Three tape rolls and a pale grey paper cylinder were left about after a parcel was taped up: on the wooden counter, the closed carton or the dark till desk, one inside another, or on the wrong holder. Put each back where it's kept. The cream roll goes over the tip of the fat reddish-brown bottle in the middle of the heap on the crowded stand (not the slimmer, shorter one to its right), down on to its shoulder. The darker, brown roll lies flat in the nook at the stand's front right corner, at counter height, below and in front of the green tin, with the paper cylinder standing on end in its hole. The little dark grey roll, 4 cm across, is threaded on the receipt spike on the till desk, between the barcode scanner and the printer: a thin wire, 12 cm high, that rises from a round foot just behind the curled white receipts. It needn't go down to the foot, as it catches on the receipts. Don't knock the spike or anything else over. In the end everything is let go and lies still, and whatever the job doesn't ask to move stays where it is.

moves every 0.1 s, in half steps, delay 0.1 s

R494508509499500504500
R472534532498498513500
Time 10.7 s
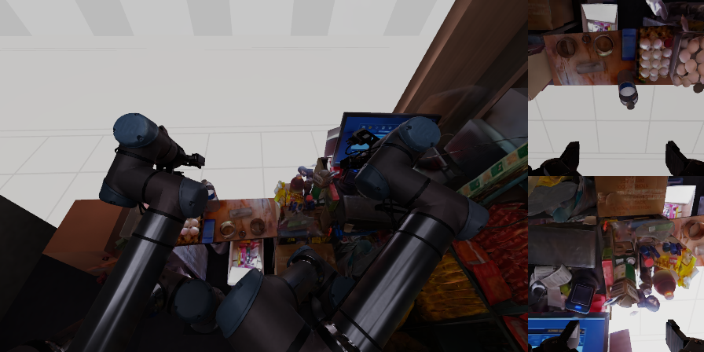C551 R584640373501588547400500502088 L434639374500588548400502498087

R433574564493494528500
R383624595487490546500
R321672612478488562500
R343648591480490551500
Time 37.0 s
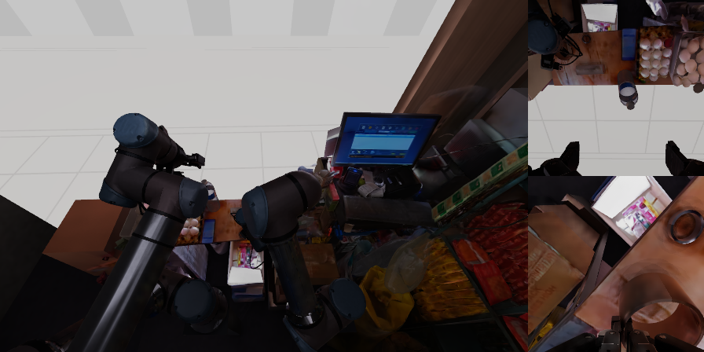C551 R502774380527592528429500570007 L434640374500588548400502498087

hold
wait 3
R511504485502504500493
R541512449506512499493
R580518400512524500493
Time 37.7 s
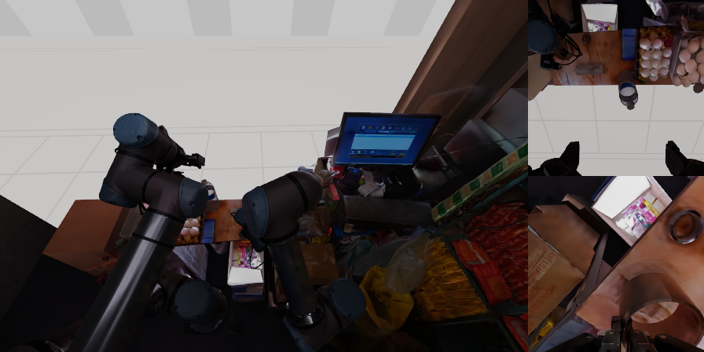C551 R503773379528592528430500571007 L434640374500588548400502498087

R617516352518536500493
R643504320522542500493
R646488315523544502493
R624480344520536500493
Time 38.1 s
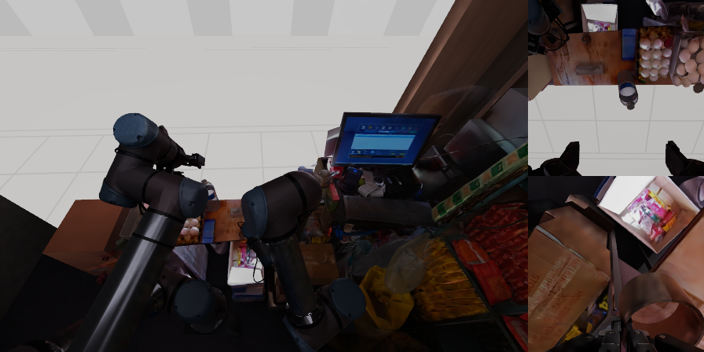C551 R517775361532590530441494580007 L434640374500588548400502498087

R586480391515526501493
R552486434508516500493
R527492464504508501493
R513496483
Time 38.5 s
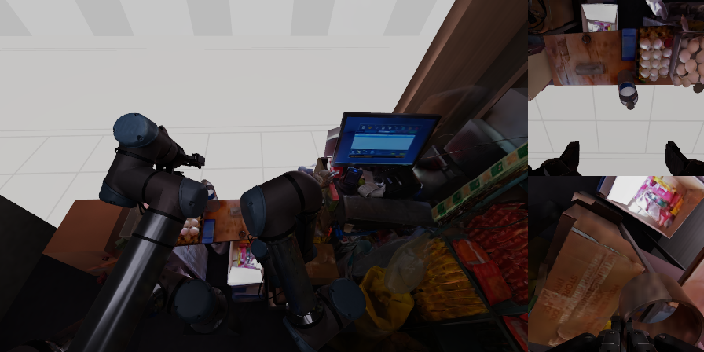C551 R527773349535588532449489586007 L434640374500588548400502498087

R507498493
R503500495
hold
hold
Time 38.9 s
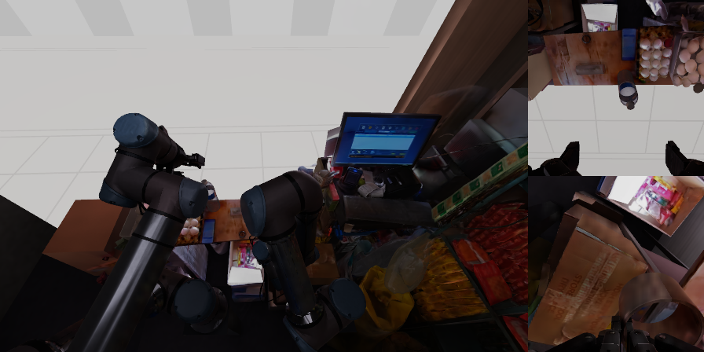C551 R528773348535588532450488586007 L434640374500588548400502498087

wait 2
R527502513503506493493
R597502537512522479493
R689500556521542461493
R770490554526560446493
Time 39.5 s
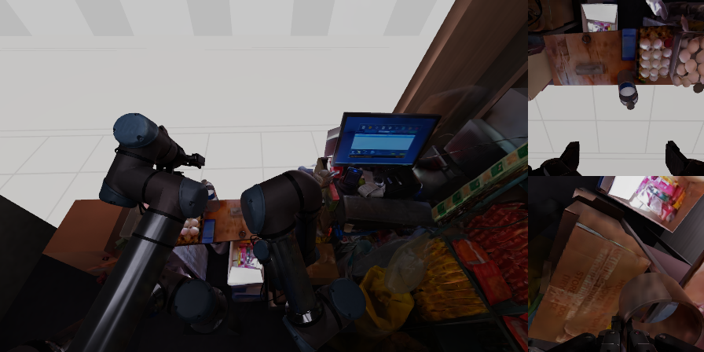C551 R538773351544584532456488589007 L434640374500588548400502498087

R734490538521552453493
R743480510518556449493
R698478491512546457493
R642482486508534468493
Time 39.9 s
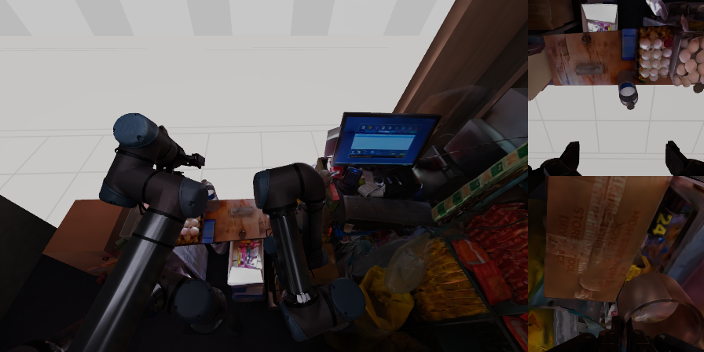C551 R564772355564572528473487595007 L434640374500588548400502498087

R591486486504522479493
R549492490502512489493
R524496495501506496493
R512498498
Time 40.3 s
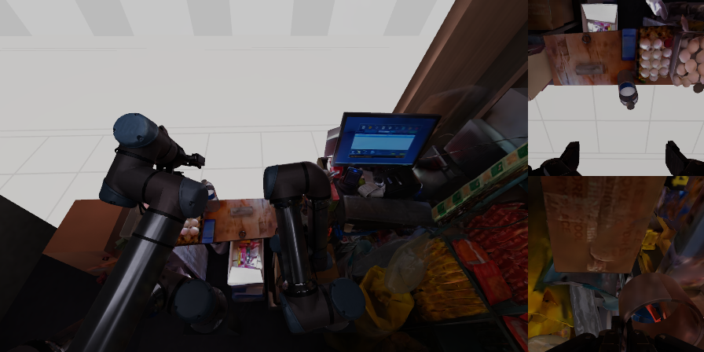C551 R575770353572566523481488597007 L434640374500588548400502498087

R506498499
hold
hold
hold
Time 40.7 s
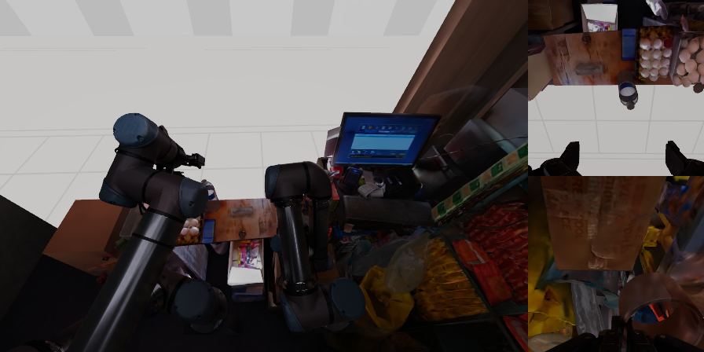C551 R576770353572565522481487597007 L434640374500588548400502498087

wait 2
R506504511497492505493
R512506520494484511493
R520510527491478516493
R524510530488470521493
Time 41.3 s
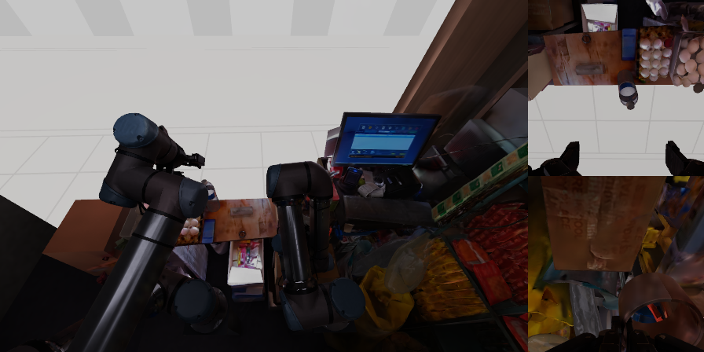C551 R576771354570568524478489597007 L434640374500588548400502498087

R527510533487466525493
R527508533486468523493
R527506533486466523493
R528506535484464524493
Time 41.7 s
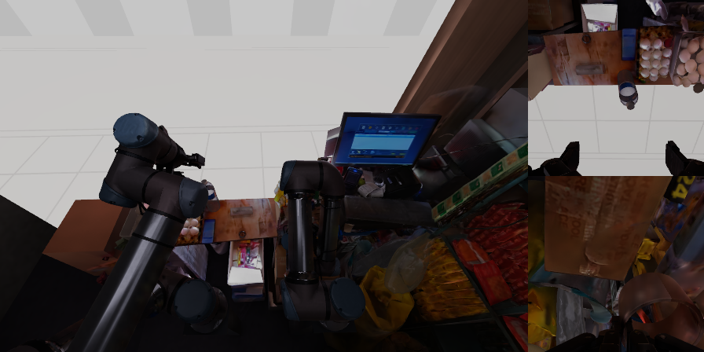C551 R580772358559576528467491594007 L434640374500588548400502498087

R525504532486466521493
R527504533482464522493
R528504535482462522493
R524502530484468520493
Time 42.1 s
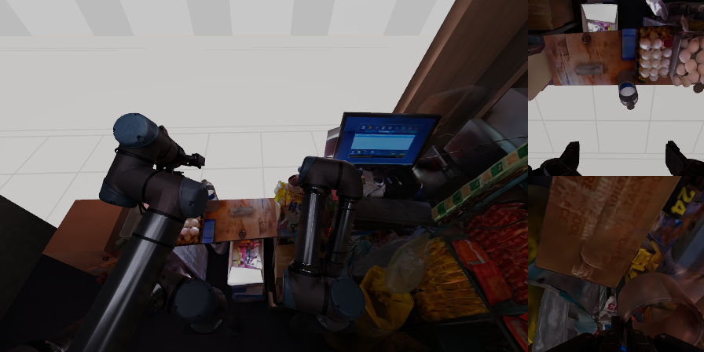C551 R583773362547583530454494588007 L434640374500588548400502498087

R524504530479464518493
R525504532475460519493
R519502525480468514493
R515510525484472511493
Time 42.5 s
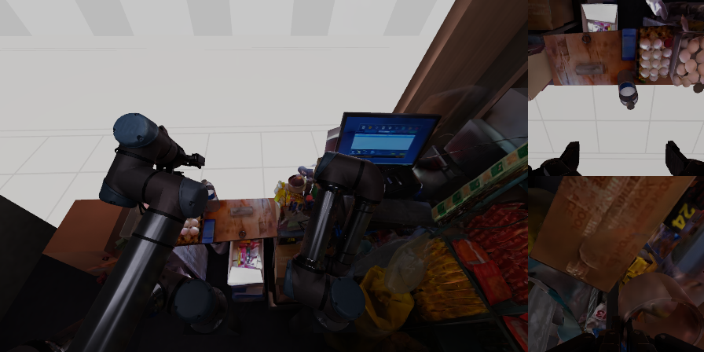C551 R585773365536589528441498581007 L434640374500588548400502498087

R511520524487478509493
R507526525491484506493
R504530528493488506493
R500532531495490503493
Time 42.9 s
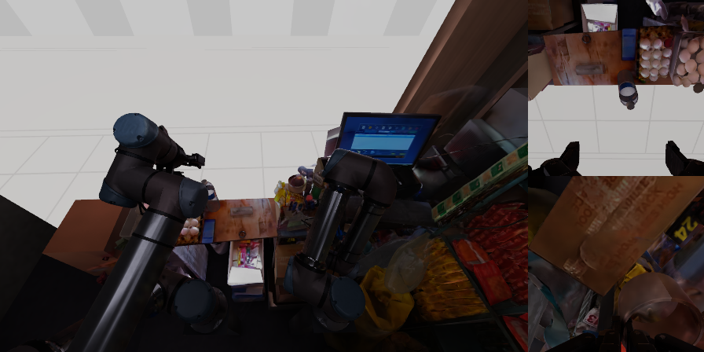C551 R587776368531591527434500575007 L434640374500588548400502498087

R498532533496492503493
R497528537
R496526540
R497520537
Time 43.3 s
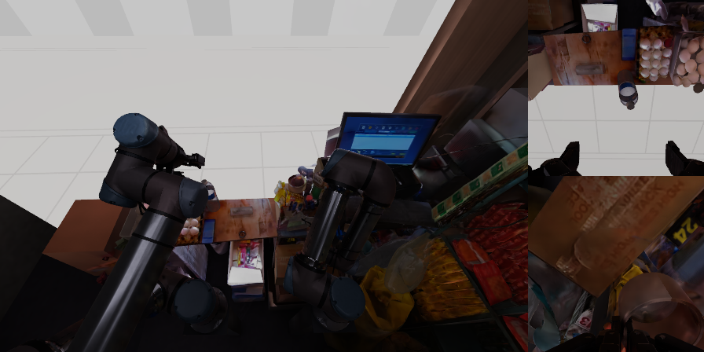C551 R587779372529592526432500573007 L434640374500588548400502498087

R498516541
R499512543
R498508541
R498510533
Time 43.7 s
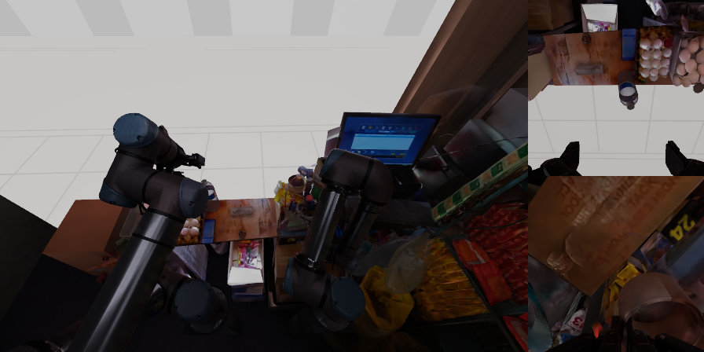C551 R586781377528592526432500573007 L434640374500588548400502498087

R500510522
R501510514
R501508506
R500508502500500500514
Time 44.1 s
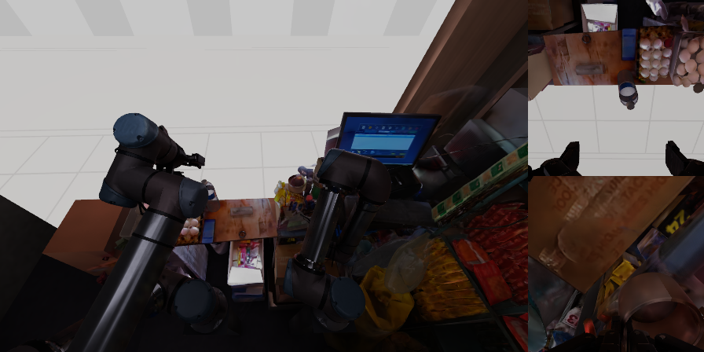C551 R586782379529592526432500573007 L434640374500588548400502498087

R500506502500500500510
R500502502500500500510
R500502502500500500510
hold
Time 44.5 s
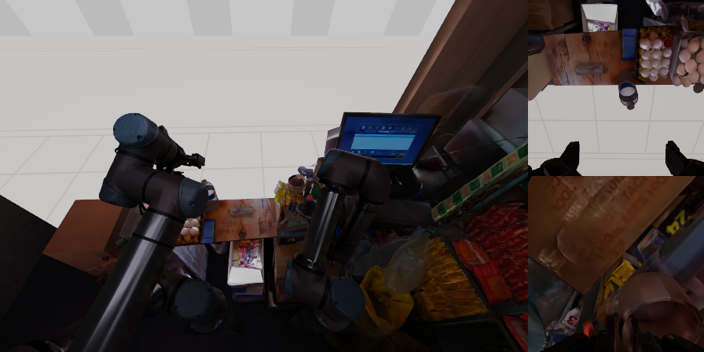C551 R586783379528592526432500573017 L434640374500588548400502498087

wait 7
R500488500
R500476500
R500470500
R501462494
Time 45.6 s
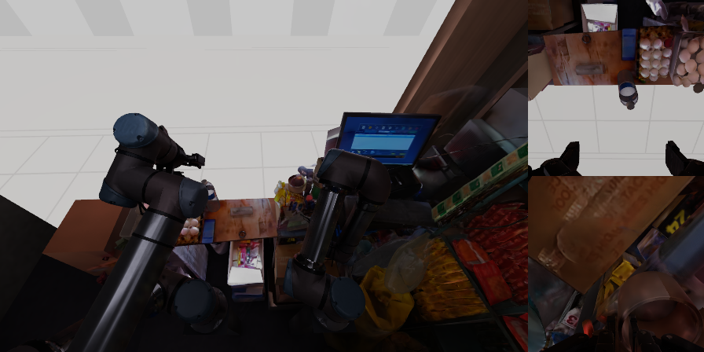C551 R586781379528592526432500573017 L434640374500588548400502498087

R501460485
R500460482
R501472473501484504500
R502484467499468506500
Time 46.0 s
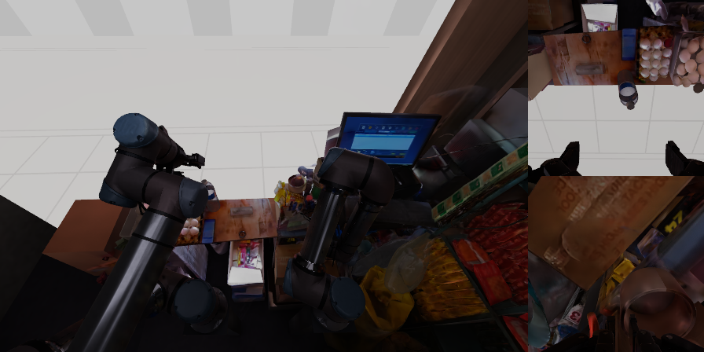C551 R586777378528592526431500573017 L434640374500588548400502498087

R499488464500454512500
R494490462503448516500
R494492469503456516500
R490486471506456519500
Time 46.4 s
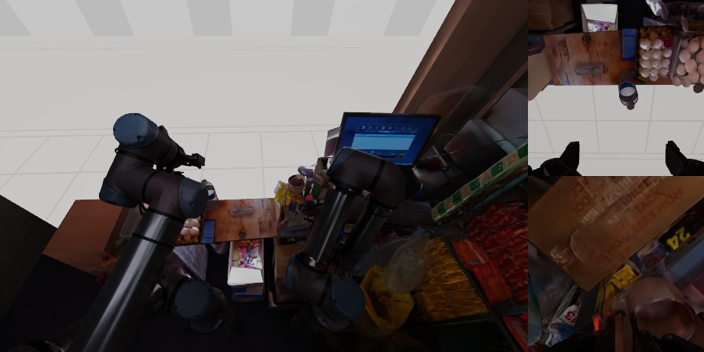C551 R586776373517594531418496557017 L434640374500588548400502498087

R486478472509456523500
R488480480508466519500
R486474480510466520500
R482470481511466524500
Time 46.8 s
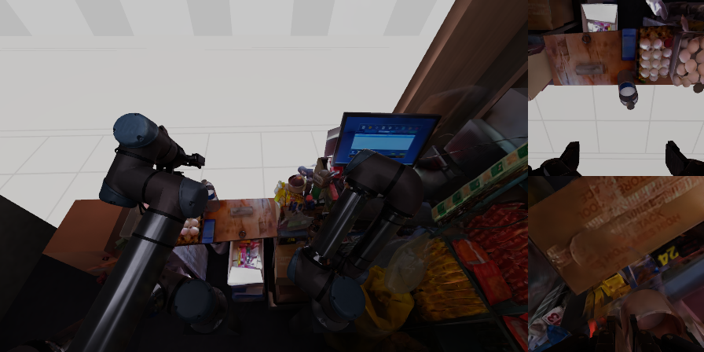C551 R585774370505594535411488545017 L434640374500588548400502498087

R482470483511468522500
R480466484513468524500
R481462486513468526500
R481462486513470526500
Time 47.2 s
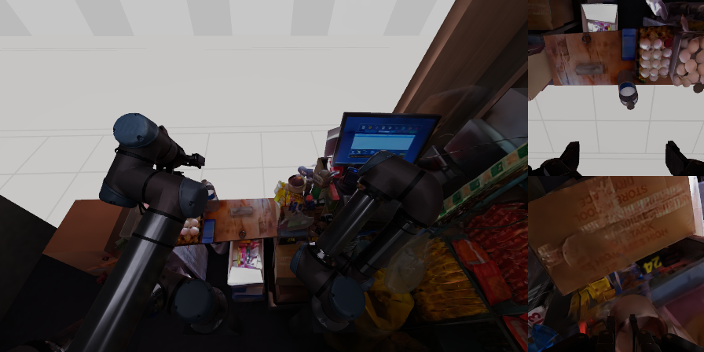C551 R582771368491592538408477532017 L434640374500588548400502498087

R485470489510478520500
R489478494507486513500
R493486497506492507500
R496492499
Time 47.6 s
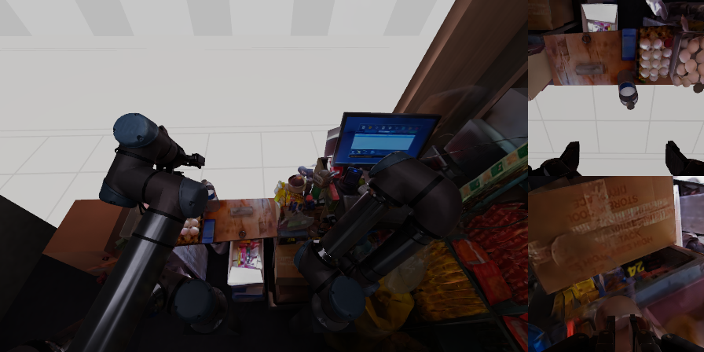C551 R581767367480589540408469523017 L434640374500588548400502498087

R498496500
hold
hold
hold
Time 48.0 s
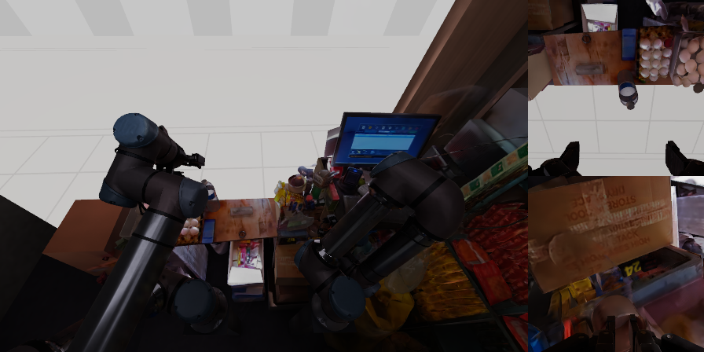C551 R580767367479589541408468521017 L434640374500588548400502498087

R492498500500496498500
R469496498497488496500
R434490497494472491500
R394484491493456487500
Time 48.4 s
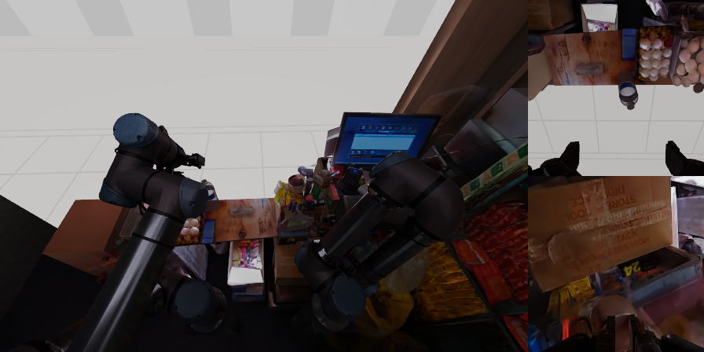C551 R578767367478589540407469519017 L434640374500588548400502498087

R358478482490440482500
R328470467491426477500
R308466449492416473500
R303462432494410469500
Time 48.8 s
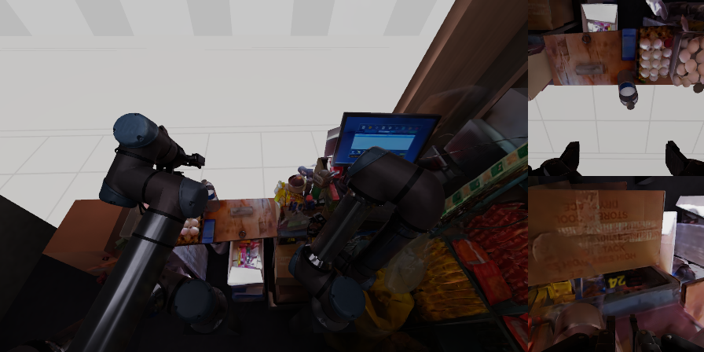C551 R561764365476592531403476495017 L434640374500588548400502498087

R306460417498408468500
R322460407500412469500
R344462405503420473500
R374468413503432477500
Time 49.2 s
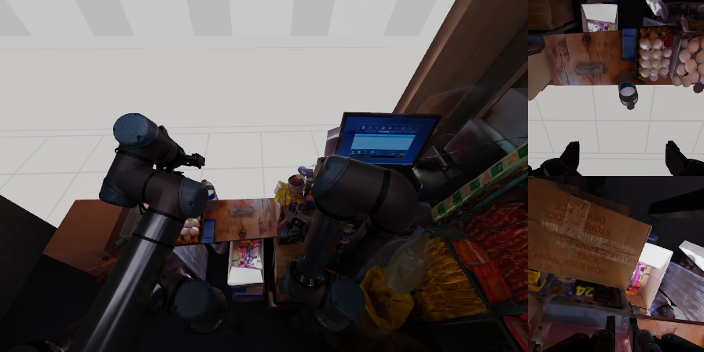C551 R538759355478595521409488459017 L434640374500588548400502498087

R408476431503450483500
R443484452502466487500
R468492472501480494500
R485496485501490496500
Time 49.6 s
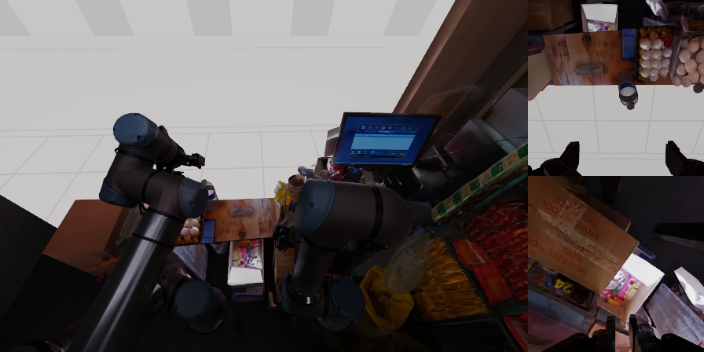C551 R527756347481596518419495441017 L434640374500588548400502498087

R493498493
R497500496
hold
hold
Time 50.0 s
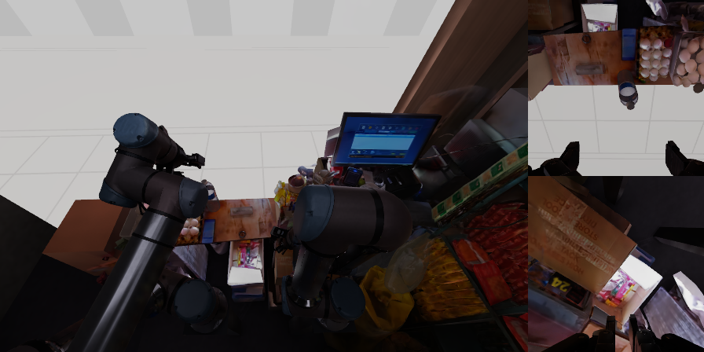C551 R526756346481597518420496440017 L434640374500588548400502498087

hold
hold
R494502511
R476510542500494500500
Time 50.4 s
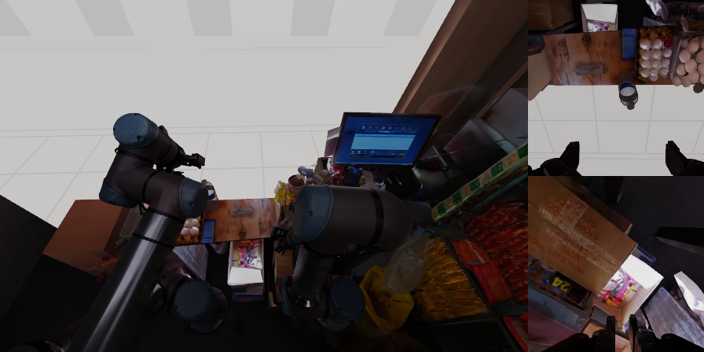C551 R526756346481597518420496440017 L434640374500588548400502498087

R443522583500486498500
R397540625499478496500
R343564652501470496500
R287588659501466494500
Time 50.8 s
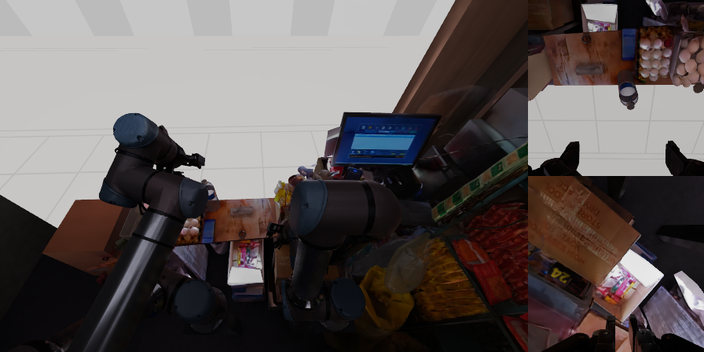C551 R519759357481597517424497435017 L434640374500588548400502498087

R319576622501472496500
R288590602501472496500
R276598574501472496500
R322578550502478498500
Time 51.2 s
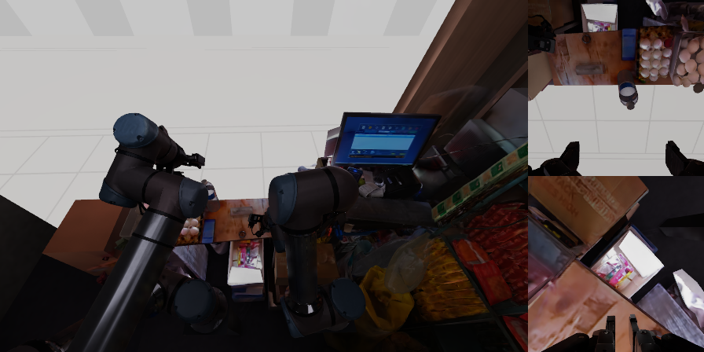C551 R495769372481597515432499426017 L434640374500588548400502498087

R325578533502480498500
R361564518502484498500
R402546510502490500500
R438530504500494500500
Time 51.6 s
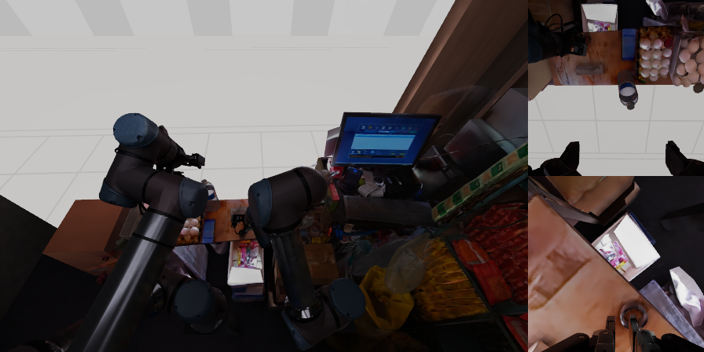C551 R475778376481597515439500421017 L434640374500588548400502498087

R466516503
R484506501
R492502502
hold
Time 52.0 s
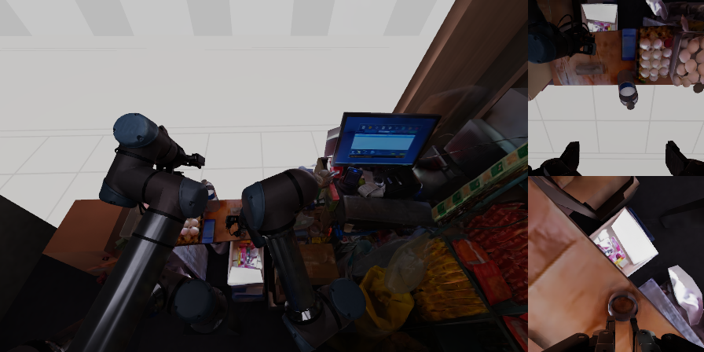C551 R471780377481597515439500420017 L434640374500588548400502498087

hold
hold
hold
hold
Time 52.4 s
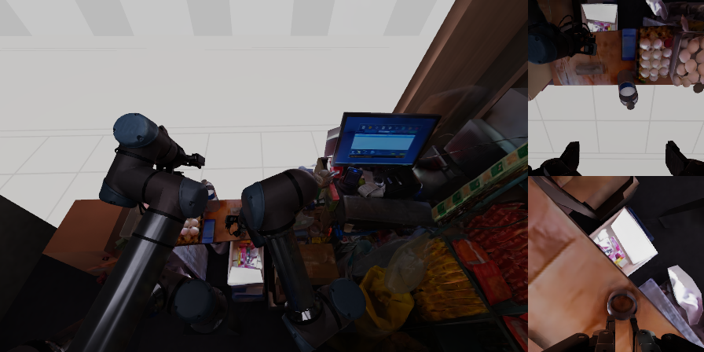C551 R471780377481597514440500420017 L434640374500588548400502498087

hold
R502504500502500500513
R502508498502500500513
R502512498502500500526
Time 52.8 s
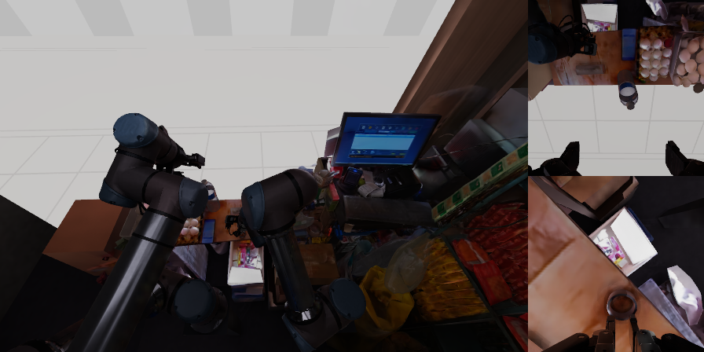C551 R471780377481597514440500420017 L434640374500588548400502498087

R501516496500500500525
R499518496500498500526
R499520496500500500525
R500514498500500500514
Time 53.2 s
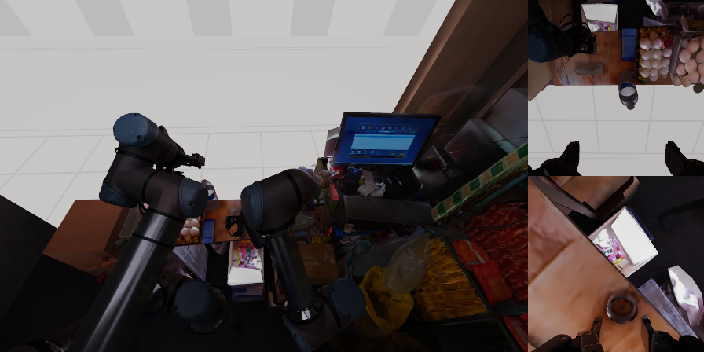C551 R471782376481597514440500420043 L434640374500588548400502498087

R500510500500500500514
R500506500
hold
hold
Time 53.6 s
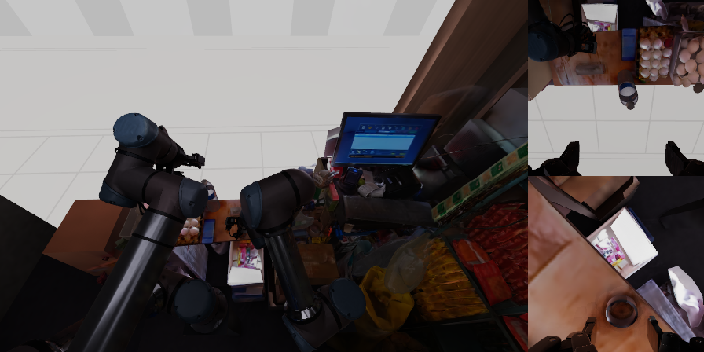C551 R471783376481597514440500420056 L434640374500588548400502498087

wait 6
R500510500
R500520500
R500528500
R500536500
R500532500
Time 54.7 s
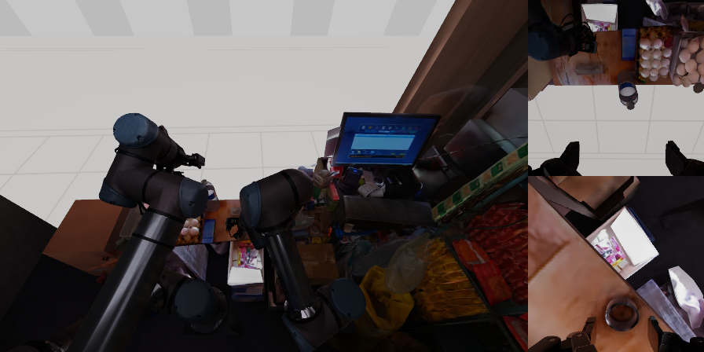C551 R471785376481597514440500420056 L434640374500588548400502498087

R500526500
R500518500
R500512500
R500508500500500500460
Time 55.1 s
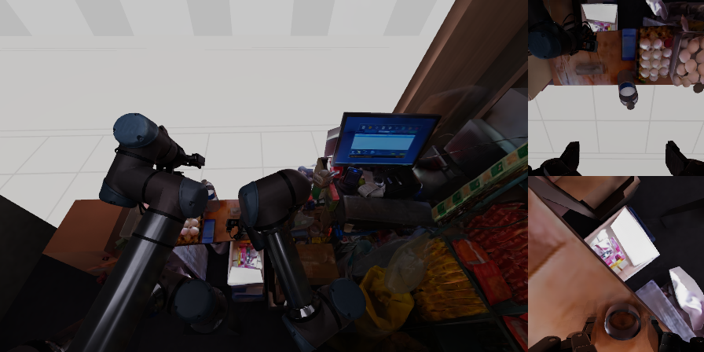C551 R471788376481597514440500420056 L434640374500588548400502498087

R500504500500500500460
R500502498500500500460
hold
R500500500500500500461
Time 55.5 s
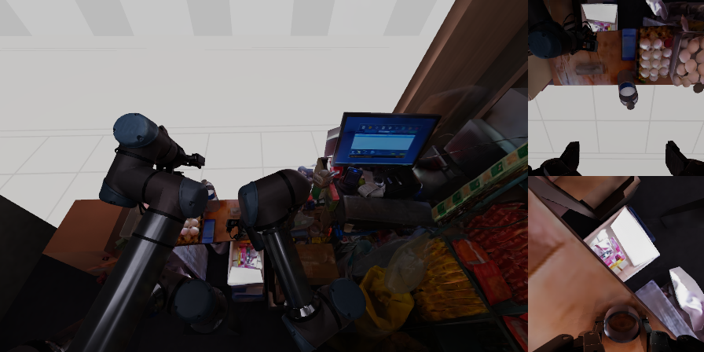C551 R471789376481597514440500420039 L434640374500588548400502498087

R502494498500500500462
R502494498500500500462
R502494498
R500496498
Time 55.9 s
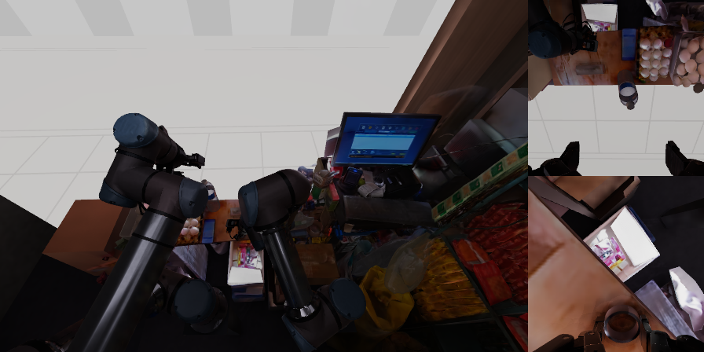C551 R471789376481597514440500420039 L434640374500588548400502498087

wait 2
R500486500
R500476500
R500464500
R500464500
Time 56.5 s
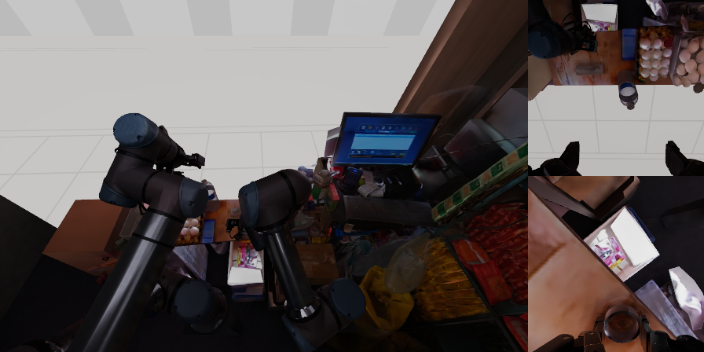C551 R471786376481597514440500420039 L434640374500588548400502498087

R500460498500494488490
R501460496499488476490
R502460491492492463490
R504458491487498454490
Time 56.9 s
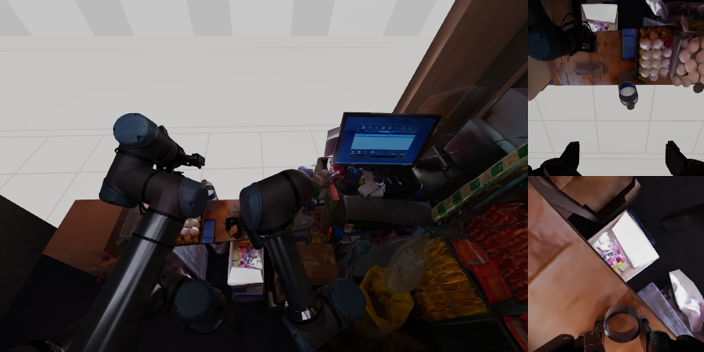C551 R471782375486598513442503419039 L434640374500588548400502498087

R507460486480508449490
R511460484475518448490
R508470488480516461490
R507478493486512472490
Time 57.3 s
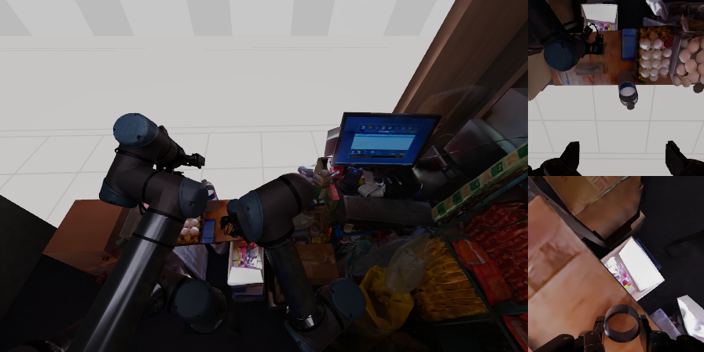C551 R472778374507600505440508421039 L434640374500588548400502498087

R504486497493506485490
R502492500496504493490
hold
hold
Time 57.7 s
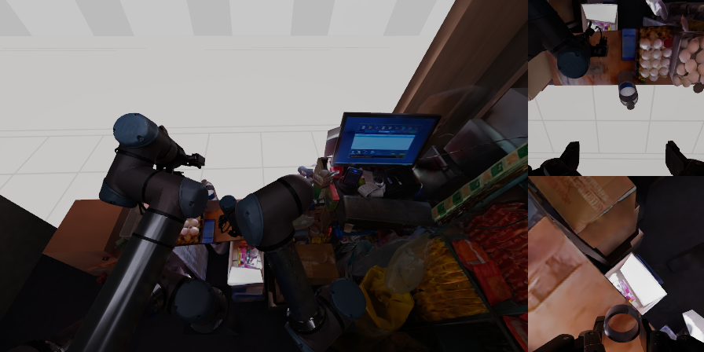C551 R473776373513599501438509422039 L434640374500588548400502498087

hold
R501492506
R509470514501504504490
R524434526502508510490
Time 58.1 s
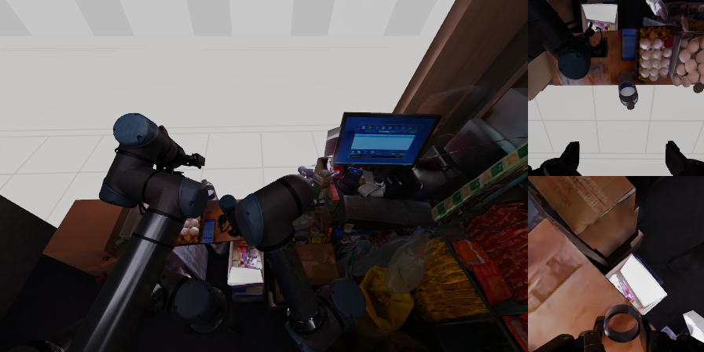C551 R473775373514599501438509422038 L434640374500588548400502498087

R543392540503514516490
R567350548504520522490
R590312551508526527490
R612282549510530531490
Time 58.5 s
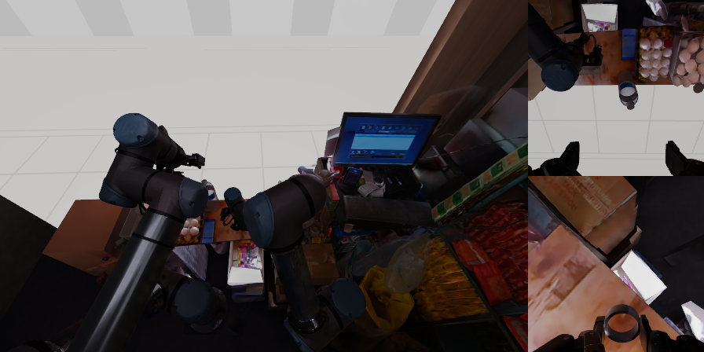C551 R478761379507600502432506427038 L434640374500588548400502498087

R593326534509524525490
R605316524509526527490
R616310509514528528490
R634294495517532531490
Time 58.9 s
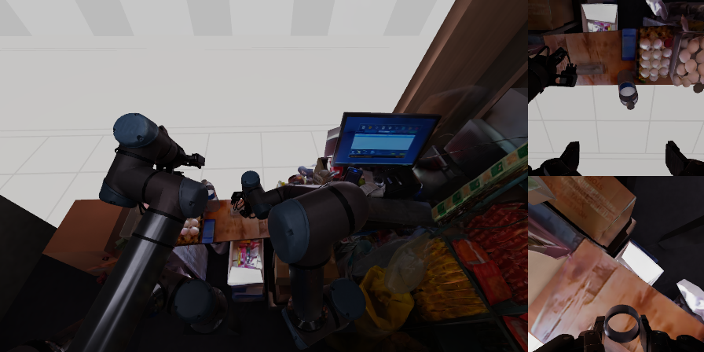C551 R490737383496600506424501435038 L434640374500588548400502498087

R645286479521534534490
R614338477518526527490
R609348464519526525490
R602362451521526524490
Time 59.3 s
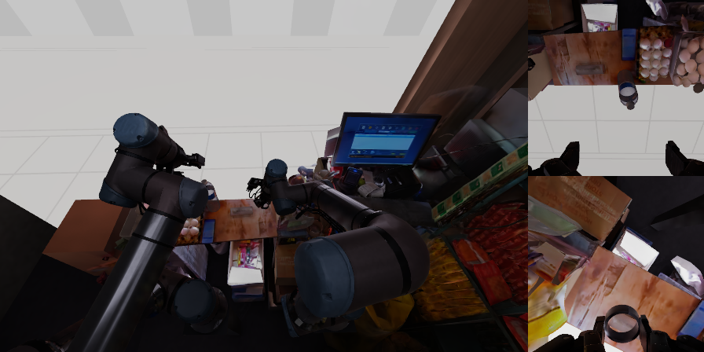C551 R508711381484597516416495447038 L434640374500588548400502498087

R600368441523528524490
R595378434525528523490
R583398434525526522490
R567418438522522518490
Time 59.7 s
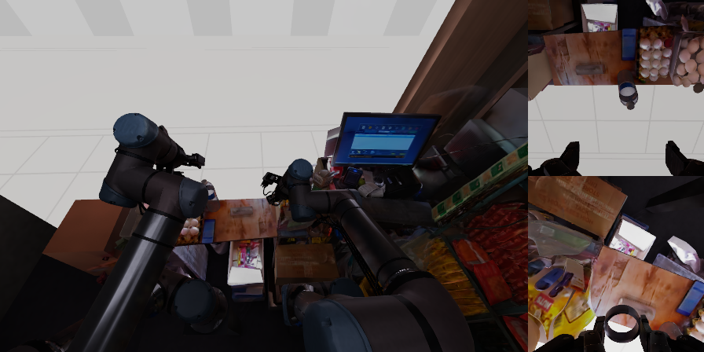C551 R518697375478594526411491455038 L434640374500588548400502498087

R551440449519518514490
R535460460514512509490
R522478475509508506490
R511490485505504503490
